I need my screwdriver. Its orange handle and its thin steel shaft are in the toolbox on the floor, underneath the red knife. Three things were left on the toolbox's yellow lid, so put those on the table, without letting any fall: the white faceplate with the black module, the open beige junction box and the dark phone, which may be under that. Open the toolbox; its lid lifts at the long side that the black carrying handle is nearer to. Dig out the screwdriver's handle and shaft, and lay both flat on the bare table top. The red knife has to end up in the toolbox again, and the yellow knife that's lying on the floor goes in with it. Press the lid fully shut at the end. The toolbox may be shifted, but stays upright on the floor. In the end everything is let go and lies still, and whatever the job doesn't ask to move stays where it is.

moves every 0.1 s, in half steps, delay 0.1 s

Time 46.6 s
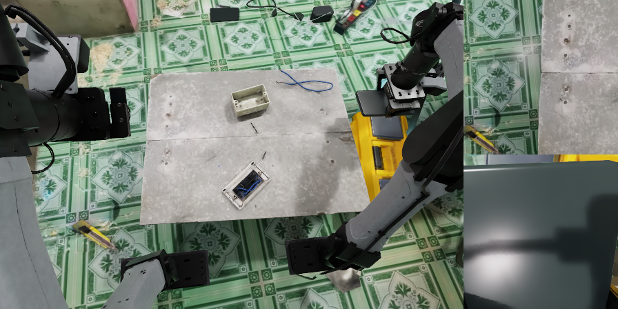C573 R605644335514599493509492401079 L451594291494588547599501510098

R428424498516498501490
R422424492514498501490
R414422488514500503490
R428428492514500501490
R426434490516500503490
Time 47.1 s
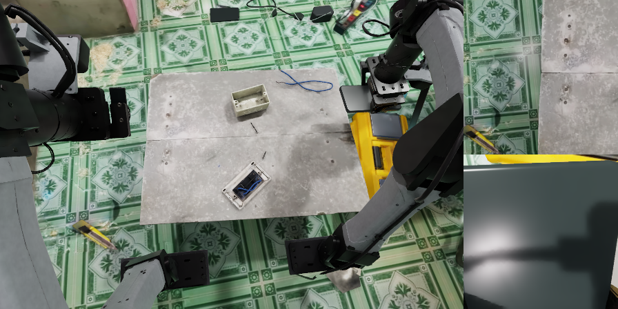C573 R592638334514599495511494401079 L451594291494588547599501510098

R418440488514500503490
R409440486514500503490
R424442488514500503490
R429462487514500505490
R427484484512500505490
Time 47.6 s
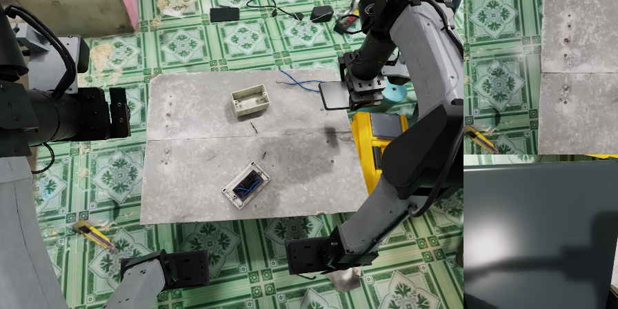C573 R577636332514599496512495401079 L451594291494588547599501510098

R419496484512500505490
R432486491512500505490
R450498492512500505490
R464516496514500505490
R466536492512500505490
